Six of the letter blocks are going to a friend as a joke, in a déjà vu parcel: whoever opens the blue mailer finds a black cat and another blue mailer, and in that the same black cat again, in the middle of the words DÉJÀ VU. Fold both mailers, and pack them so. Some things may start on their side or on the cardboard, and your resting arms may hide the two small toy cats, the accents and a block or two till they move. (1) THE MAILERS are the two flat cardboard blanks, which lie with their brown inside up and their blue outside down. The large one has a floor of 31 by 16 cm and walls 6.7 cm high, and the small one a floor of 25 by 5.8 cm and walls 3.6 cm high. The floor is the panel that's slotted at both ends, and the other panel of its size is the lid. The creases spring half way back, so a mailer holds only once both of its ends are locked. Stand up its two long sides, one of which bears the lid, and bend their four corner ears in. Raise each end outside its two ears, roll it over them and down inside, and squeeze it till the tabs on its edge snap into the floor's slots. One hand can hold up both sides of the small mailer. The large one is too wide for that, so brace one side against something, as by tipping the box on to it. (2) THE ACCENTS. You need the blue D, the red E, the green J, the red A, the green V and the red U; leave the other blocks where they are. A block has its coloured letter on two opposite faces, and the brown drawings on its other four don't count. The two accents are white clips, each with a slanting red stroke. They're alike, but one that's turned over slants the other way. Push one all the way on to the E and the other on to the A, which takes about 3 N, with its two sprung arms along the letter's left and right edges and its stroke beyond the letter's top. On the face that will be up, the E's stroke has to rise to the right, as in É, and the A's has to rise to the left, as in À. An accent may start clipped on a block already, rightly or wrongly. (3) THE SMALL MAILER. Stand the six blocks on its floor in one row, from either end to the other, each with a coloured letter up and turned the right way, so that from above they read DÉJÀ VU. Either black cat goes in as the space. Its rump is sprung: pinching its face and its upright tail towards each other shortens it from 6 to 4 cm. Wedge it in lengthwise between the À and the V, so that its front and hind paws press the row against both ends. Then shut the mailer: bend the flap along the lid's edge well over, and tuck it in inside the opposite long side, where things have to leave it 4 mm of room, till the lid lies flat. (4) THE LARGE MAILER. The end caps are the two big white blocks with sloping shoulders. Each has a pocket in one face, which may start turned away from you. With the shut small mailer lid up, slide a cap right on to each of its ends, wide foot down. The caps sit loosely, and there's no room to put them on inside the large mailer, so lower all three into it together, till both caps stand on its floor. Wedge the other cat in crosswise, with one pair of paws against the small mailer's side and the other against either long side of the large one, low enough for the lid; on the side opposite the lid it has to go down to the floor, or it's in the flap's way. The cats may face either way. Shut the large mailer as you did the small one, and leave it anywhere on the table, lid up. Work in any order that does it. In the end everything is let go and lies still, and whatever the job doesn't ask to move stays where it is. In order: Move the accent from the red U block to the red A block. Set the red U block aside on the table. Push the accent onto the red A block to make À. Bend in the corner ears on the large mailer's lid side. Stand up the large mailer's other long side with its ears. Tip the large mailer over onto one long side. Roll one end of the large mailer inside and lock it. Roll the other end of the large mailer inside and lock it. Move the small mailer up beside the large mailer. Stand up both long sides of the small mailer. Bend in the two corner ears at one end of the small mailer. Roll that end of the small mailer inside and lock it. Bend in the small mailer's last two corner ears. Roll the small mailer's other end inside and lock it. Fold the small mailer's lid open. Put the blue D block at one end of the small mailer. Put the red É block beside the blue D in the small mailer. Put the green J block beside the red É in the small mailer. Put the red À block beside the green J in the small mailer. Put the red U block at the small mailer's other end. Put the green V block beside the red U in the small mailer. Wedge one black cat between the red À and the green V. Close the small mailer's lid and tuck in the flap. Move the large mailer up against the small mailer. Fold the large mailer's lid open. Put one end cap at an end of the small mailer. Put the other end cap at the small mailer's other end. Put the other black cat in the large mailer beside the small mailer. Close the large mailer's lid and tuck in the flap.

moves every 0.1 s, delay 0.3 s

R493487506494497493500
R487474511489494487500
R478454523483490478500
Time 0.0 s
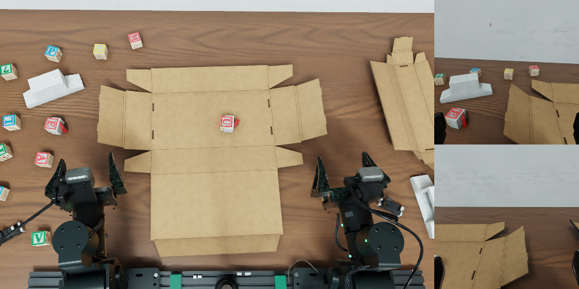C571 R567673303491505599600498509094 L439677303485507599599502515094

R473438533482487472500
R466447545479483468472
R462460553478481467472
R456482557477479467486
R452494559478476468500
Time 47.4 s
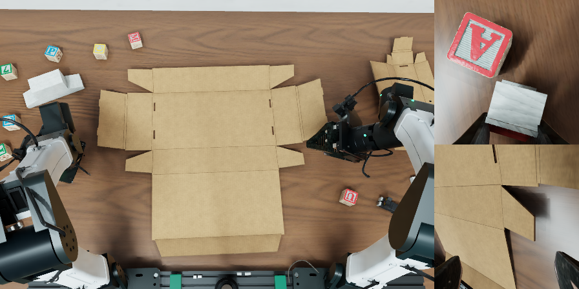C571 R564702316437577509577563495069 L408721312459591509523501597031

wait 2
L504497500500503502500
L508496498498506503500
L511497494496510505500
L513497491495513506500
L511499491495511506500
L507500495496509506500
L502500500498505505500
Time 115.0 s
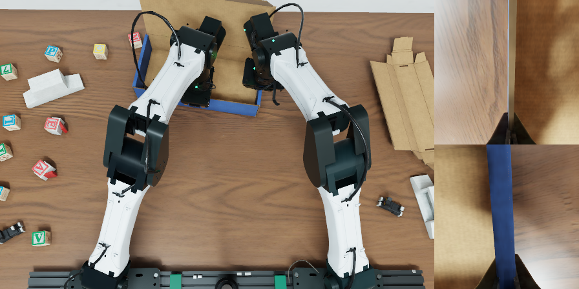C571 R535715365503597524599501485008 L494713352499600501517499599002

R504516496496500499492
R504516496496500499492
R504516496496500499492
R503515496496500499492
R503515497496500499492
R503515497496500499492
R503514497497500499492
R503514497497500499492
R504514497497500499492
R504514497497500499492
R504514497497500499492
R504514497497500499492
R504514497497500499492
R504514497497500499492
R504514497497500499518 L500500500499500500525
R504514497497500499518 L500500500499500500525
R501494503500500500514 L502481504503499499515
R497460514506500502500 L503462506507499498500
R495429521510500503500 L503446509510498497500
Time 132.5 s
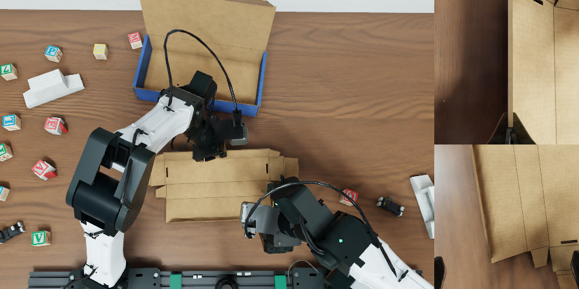C571 R531700279458586528507472596092 L509715314550584482502478403002

R491517493500481532500 L499508496509501501499
R488522497503488519500 L501506496508501500499
R490523505505496509500 L503504497508501499499
R493513503502499505500 L502502497505501500499
R496506495495501504500 L502499496503502500499
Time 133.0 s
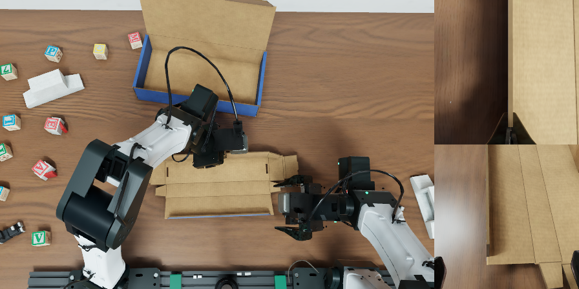C571 R537710282421560510498480598092 L509720314550586497502496400002

R496501493494501504500 L501498496
R496499495496500504500 L501497496
R497499495496500504500 L501497496
R497499495496500504500 L501497496
R497499496497500503500 L501498497
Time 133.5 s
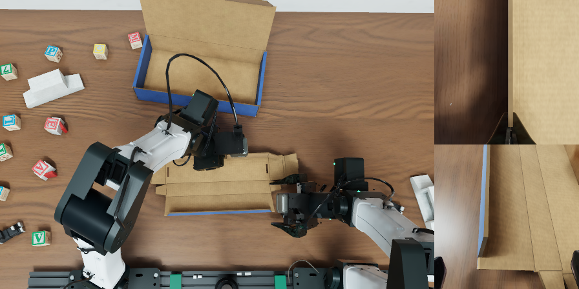C571 R537713284420558513497475597092 L510721314550586500502499400002

R498499497 L501499498
R499500498
hold
hold
hold
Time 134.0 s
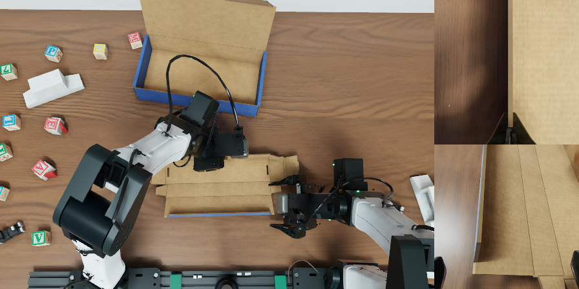C571 R536713284418556511498477597092 L510720314551586501501500400002

hold
L499510498498500501499
L497520496496500502499
R497505500499501500500 L499514498498500501499
R494510501497502500500 L500509500499500500499
R495515502501502500500 L500508500
R498517503505501499500 L500508500
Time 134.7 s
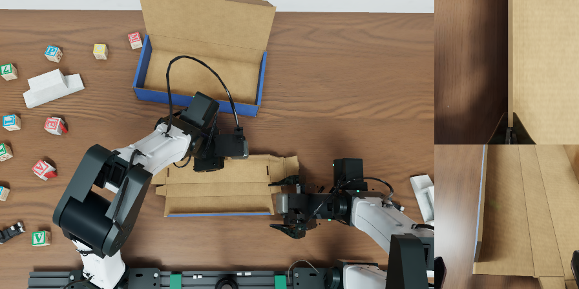C571 R536713284418556511498478598092 L510720314551586501500501400002

R500511505507501499500 L500508500
R501504507507500499500 L500508500
R501498523507500499500 L500508499
R501495536508500499500 L500507499
R500490548509500499500 L500507498
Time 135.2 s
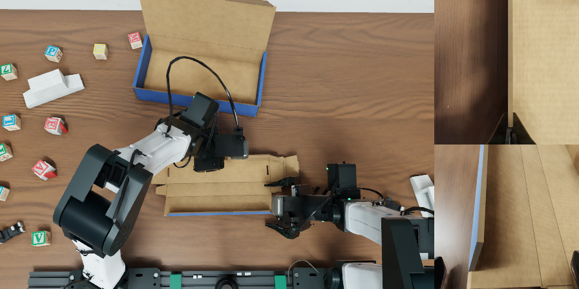C571 R534718285417554515499471596092 L510721314551586501501501400002

R500485552510500499500 L499506498
R501485549508501498500 L499504498
R501485549506502496500 L499504497
R502488544503503494500 L499504497
R502492540500504492500 L499503497
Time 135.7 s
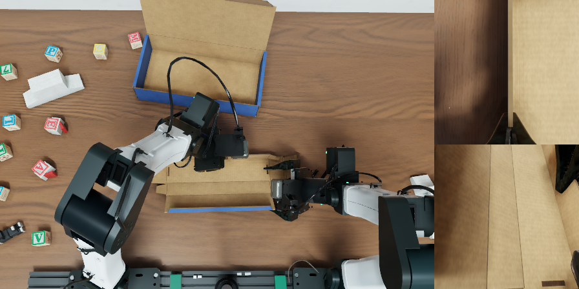C571 R534715298417553518499466594092 L510721314551586502501502400002

R503498523499503493500 L499504497
R503502512500502495500 L499504497
R504502516498502494500 L499504497
R504503524495502492500 L499504497
R503506525491502492500 L499504497
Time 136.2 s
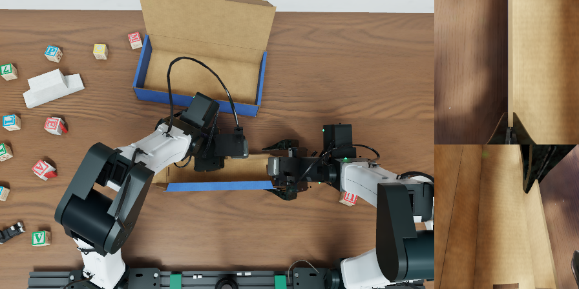C571 R533713306419556516499470595093 L510721314551586502501502400002

R504508524489502491500 L499504497
R504509519489502491500 L499504497
R504508517491501492500 L500503497
R505507510495501493500 L499503497
R505505504497500495500 L499504497
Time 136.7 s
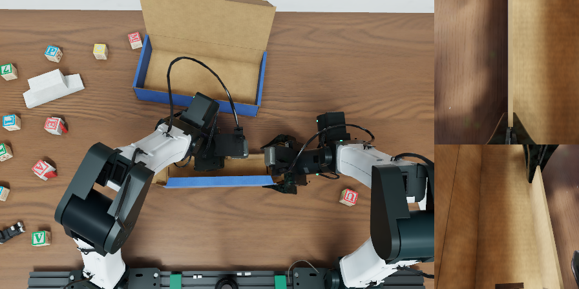C571 R533716308422563503498493600093 L510721314551586502501502400002

R505505500500500496489 L499504497
R504505499501500496489 L499504497
R504504499502500497482 L499504497
R503502499504500497487 L499504497
R503505499502500497486 L499504497
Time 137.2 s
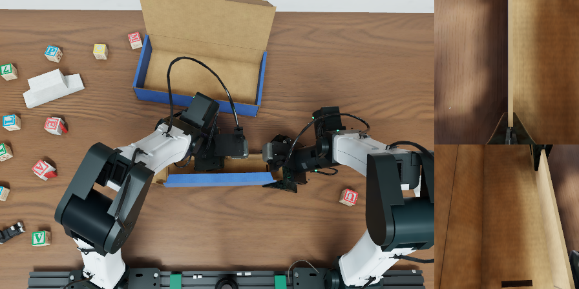C571 R533718307424565498499502600083 L510721314551586502501502400002

R503508496500500497491 L499503497
R503507497500499497494 L499504498
R503506499 L499504498
R503506498 L499503498
R503506498 L499504498
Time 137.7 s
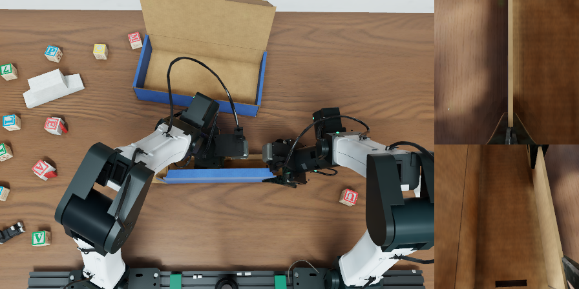C571 R533719308424565500499499600065 L510721314551586502500502400002

R503506498 L499504498
R503506498 L499504498
R503505499 L499503498
R503505499 L499504498
R502505498 L499504498
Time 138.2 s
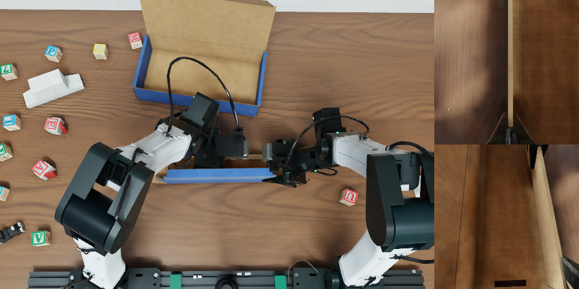C571 R533719308424565500499499600065 L510721314551586501500502400002

R502505499 L499504498
R502505498 L499504498
R502505498 L499503498
R502504498 L499504498
R502504498 L499504498
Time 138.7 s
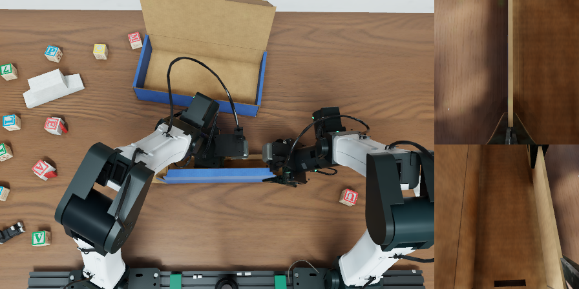C571 R533719308424565499498499600064 L510721314551586501500502400002

R502503498 L499503498
R502503498 L499504498
R502503498 L499503498
R501503499 L499504498
R501503498 L499503498
R501503498 L499503498
R501503498 L499503498
R501503498 L499504498
R501503499 L499504498
R501503498 L499504498499500501523
R501503499 L499504498499500501523
L494482508503499499514
L490457519507499497500
L482444520508500497500
L478431524512500495500
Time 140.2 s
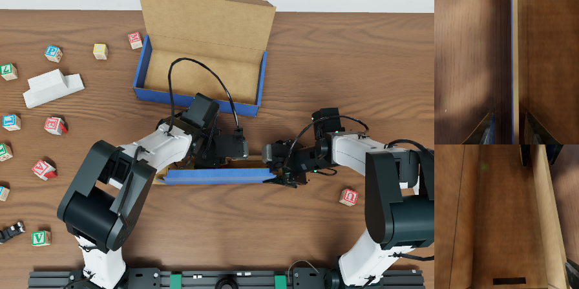C571 R534720307425567499498500600064 L510723314551586501500501400024

L464441512511502496500
L450459497508503498500
L438472491507504500500
L433479487507505502500
L435480488508505502500
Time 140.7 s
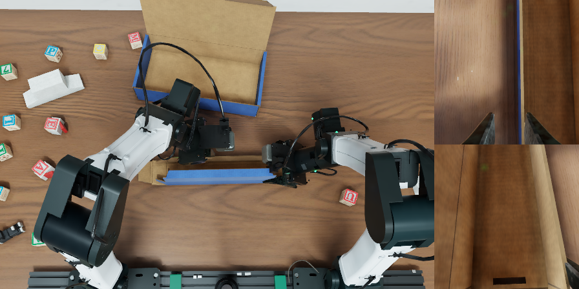C571 R534720307425567499498500600064 L497709316551586502500503400024

L438479489508505502500
L453488486504504501540
L467497484501503501540
L483505484500501500540
L492509486500499500527
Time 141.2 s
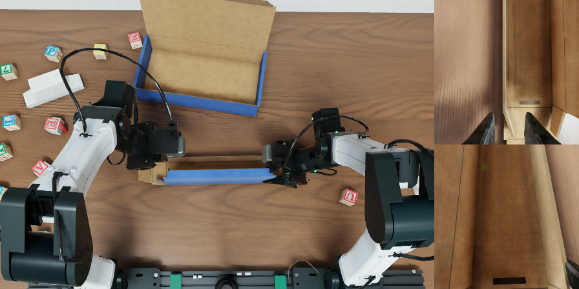C571 R534720307425567499498500600064 L469706311547588502501502400045

L497504492501498500515
L498497498
L498493502502498500500
L498493502502498500500
L498492502503498500500
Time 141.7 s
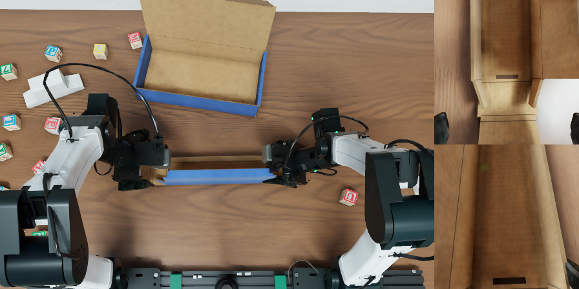C571 R534720307425567499498500600064 L466711305547588498499498400090

L498493502502498500500
L498494501
L499497500
L500498500
hold
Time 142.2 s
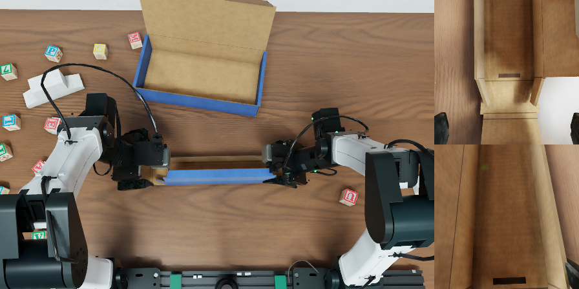C571 R534720307425567499498500600064 L465710306547588500499500400090

hold
hold
hold
L505511495498500500500
L509522490496499501500
